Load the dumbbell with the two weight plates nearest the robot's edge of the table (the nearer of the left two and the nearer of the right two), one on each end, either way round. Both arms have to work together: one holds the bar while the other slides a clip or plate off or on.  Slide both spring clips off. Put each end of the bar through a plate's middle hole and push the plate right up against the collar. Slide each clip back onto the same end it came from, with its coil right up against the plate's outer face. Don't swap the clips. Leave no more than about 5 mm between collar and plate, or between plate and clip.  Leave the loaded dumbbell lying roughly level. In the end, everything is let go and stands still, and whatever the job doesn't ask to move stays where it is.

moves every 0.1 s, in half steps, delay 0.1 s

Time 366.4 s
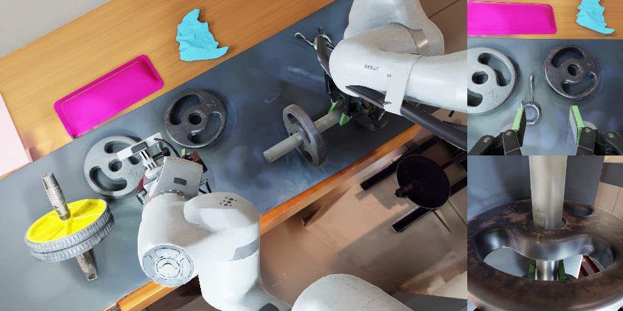C575 R558734332497595469553475419028e609602267 L467721305488578562589480542060e546614197

R500504504 L464582473483506540500
R500504504 L466576472482504536500
R500504504 L467570471484504532500
R500504504 L467564471486502529500
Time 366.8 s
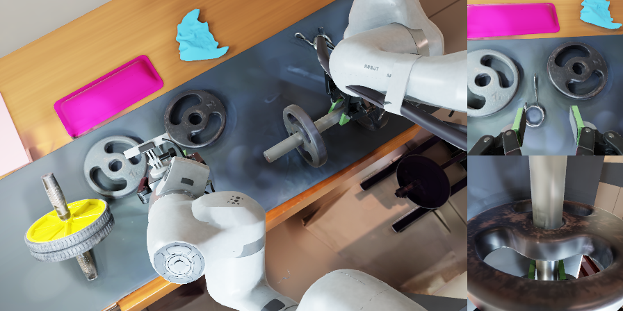C575 R558734332497595469553475419028e609602267 L466724305484578561590487541060e548618199

R500504504 L467562471486502527500
R500504504 L468560469484502526500
R500504504 L470560470484502526500
R500504504 L470560470485502524500
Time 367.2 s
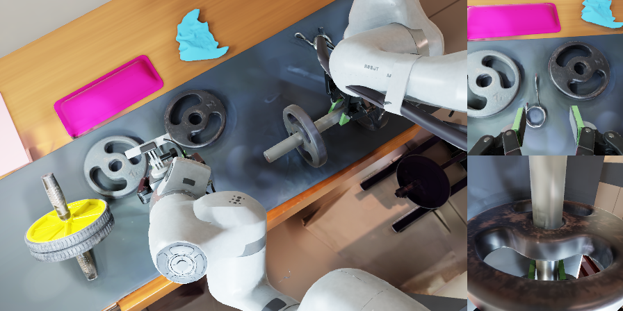C575 R558734332497595469553475419028e609602267 L466724305483577561591489540060e549619199

R500504504 L471556472487502520500
R500504504 L469550476488502517500
R500504504 L470540478490500513500
R500504504 L475528483492500509500
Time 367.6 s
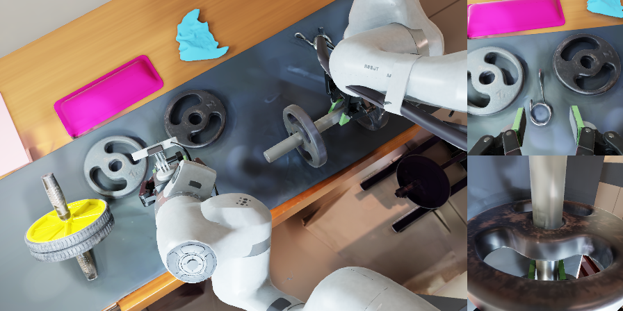C575 R558734332497595469553475419028e609602267 L465729304478578558592496540060e552624200

R500504504 L481518488495500507500
R500504504 L490506493
R500504504 L496498498
R500504504 L500494500
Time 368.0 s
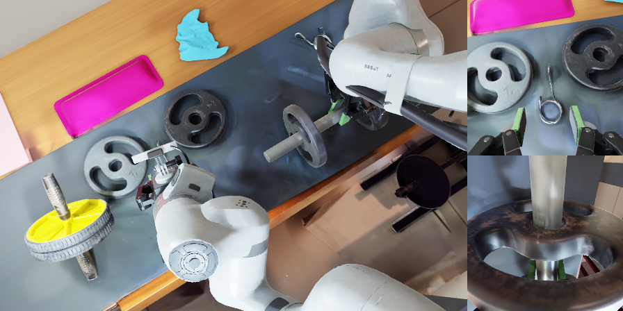C575 R558734332497595469553475419028e609602267 L462732302475579556592501539060e553628201

R500504504 L502494501
R500504504 L503496499
R500504504 L505498498
R500504504 L505498498
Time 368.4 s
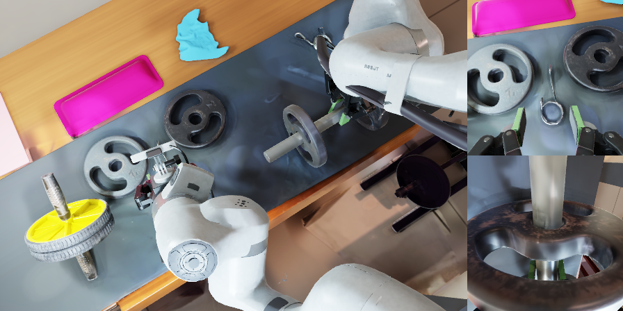C575 R558734332497595469553475419028e609602267 L462732302474579556592502540060e553628201

R500504504 L505500498
R500504504 L505500498
R500504504 L505500498
R500504504 L505500498
R500504504 L505500498
R500504504 L505500498
R500504504 L504510502499508497500
R500504504 L504520506499516497500
R500504504 L501530509499522497500
R500504504 L493536512498526499500
R500504504 L486542512499528502500
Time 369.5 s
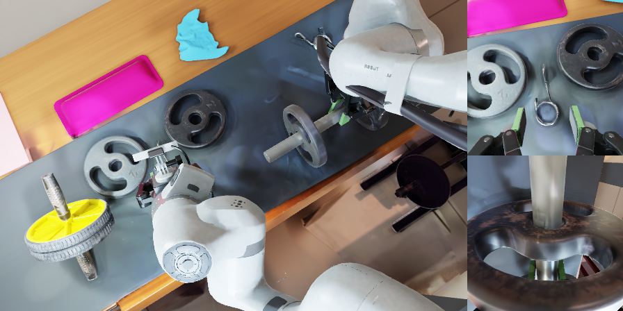C575 R558734332497595469553475419028e609602267 L464733303480579558594499534060e552628202

R500504504 L485544515499526502500
R500504504 L486544513498520504500
R500504504 L486544512498514506500
R500504504 L487544510498508506500
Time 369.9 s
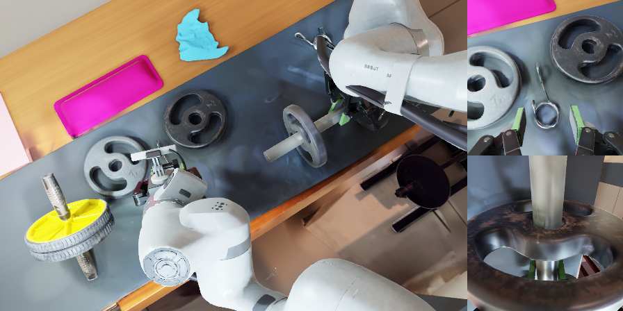C575 R558734332497595469553475419028e609602267 L463737303488579560597496524060e549628204

R500504504 L488546508497506507500
R500504504 L488540508497504507500
R500504504 L486540507497504507500
R500504504 L483538508497504507500
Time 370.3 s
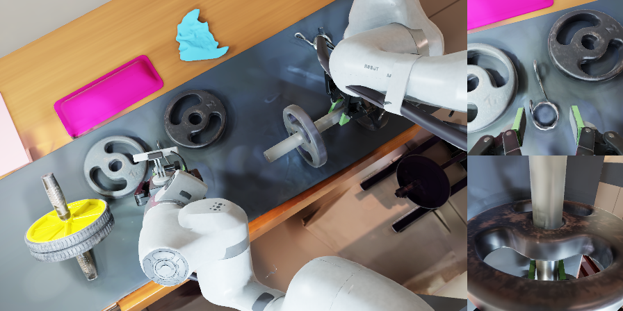C575 R558734332497595469553475419028e609602267 L464740304489579560597496522060e549630205

R500504504 L483538508497504507500
R500504504 L485536504497504507500
R500504504 L487536499497504507500
R500504504 L488534497499504506500
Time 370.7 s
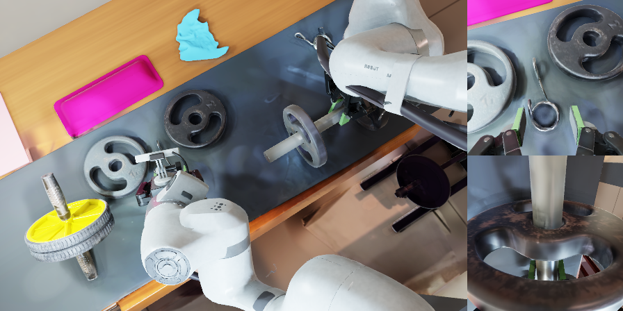C575 R558734332497595469553475419028e609602267 L464743304489579560597497522060e549632206

R500504504 L487528499498504506500
R500504504 L486526498498504506500
R500504504 L485522500497504507500
R500504504 L485520500498504506500
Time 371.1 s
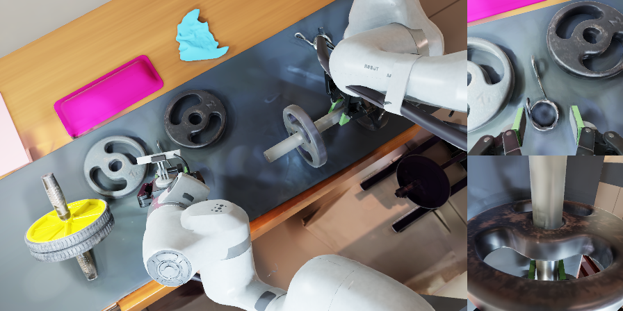C575 R558734332497595469553475419028e609602267 L465744303489579561598497522060e549633206

R500504504 L485520500498504506500
R500504504 L485520500498502506500
R500504504 L485518500498502506500
R500504504 L488514503
R500504504 L493508506
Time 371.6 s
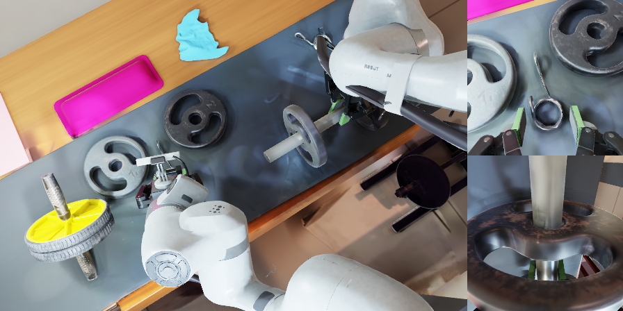C575 R558734332497595469553475419028e609602267 L463746303489579560598498521060e549635207

R500504504 L498500506
R500504504 L498494504
R500504504 L501492503
R500504504 L503492499
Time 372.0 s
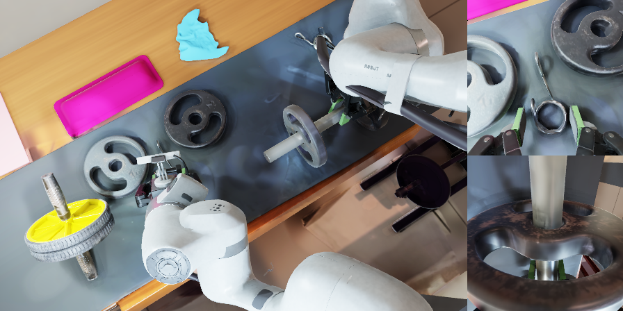C575 R558734332497595469553475419028e609602267 L462747304488579560598500520060e550637208

R500504504 L503494497
R500504504 L503496497
R500504504 L506498496
R500504504 L506498496
R500504504 L506498496
R500504504 L504498495
R500504504 L504498495
R500504504 L504498495
R500504504 L504498495
R500504504 L504498495
R500504504 L504498495
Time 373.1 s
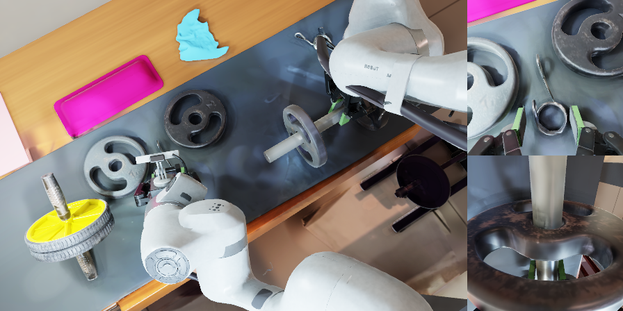C575 R558734332497595469553475419028e609602267 L462747304488579560598500520060e550637208

R500504504 L504498495
R500504504 L503498497
R500504504
R500504504
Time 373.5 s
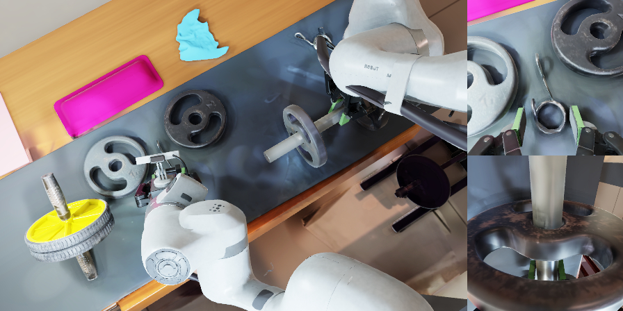C575 R558734332497595469553475419028e609602267 L462747303488579560598499521060e550637207

R500504504
R500504504
R500504504
R500504504
R500504504 L500502500499500502460
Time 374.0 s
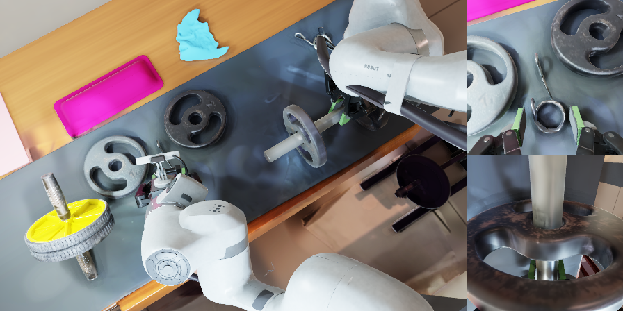C575 R558734332497595469553475419028e609602267 L463747303488579560598499521060e550636207

R500504504 L498502499499500502460
R500504504 L498500499499500502460
R500504504 L497500501499500502460
R500504504 L497500501499500502462
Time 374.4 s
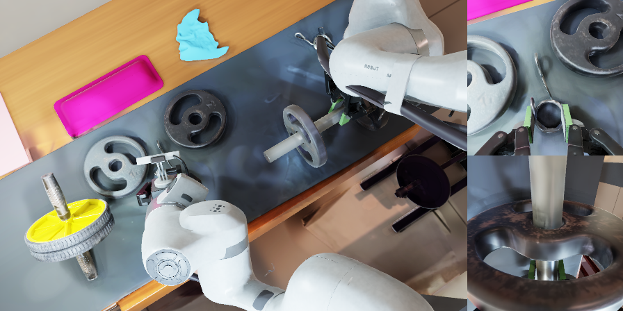C575 R558734332497595469553475419028e609602267 L463747303488579560598499521038e550636207

R500504504 L497500501499500502462
R500504504 L497500501499500502462
R500504504
R500504504
R500504504
R500504504
R500504504 L497488501
